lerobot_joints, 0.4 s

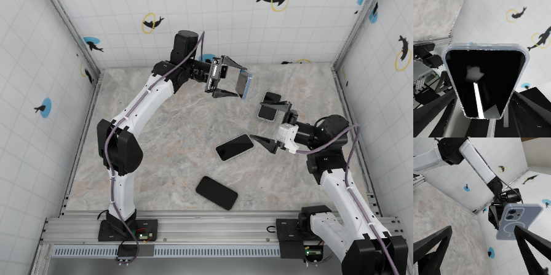R joints 7 52 32 30 -66 -38, 234 -126 332, 32 95 7, 62 -26 74, 93. L joints -30 118 117 -25 76 -107, 356 -78 358, -27 -96 -12, 63 -27 73, 75. Camera -163 -14 951, 49 5 -87, 1 -100 -5
{"right_j1.pos": 6.8, "right_j2.pos": 52.3, "right_j3.pos": 32.0, "right_j4.pos": 30.4, "right_j5.pos": -65.9, "right_j6.pos": -37.6, "right_grip.pos": 100, "left_j1.pos": -29.9, "left_j2.pos": 118.3, "left_j3.pos": 116.7, "left_j4.pos": -24.6, "left_j5.pos": 75.5, "left_j6.pos": -106.6, "left_grip.pos": 80}

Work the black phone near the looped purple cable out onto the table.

{"right_j1.pos": 11.2, "right_j2.pos": 54.5, "right_j3.pos": 34.4, "right_j4.pos": 26.3, "right_j5.pos": -59.6, "right_j6.pos": -40.9, "right_grip.pos": 100, "left_j1.pos": -29.9, "left_j2.pos": 119.4, "left_j3.pos": 115.7, "left_j4.pos": -22.0, "left_j5.pos": 76.7, "left_j6.pos": -107.1, "left_grip.pos": 37}
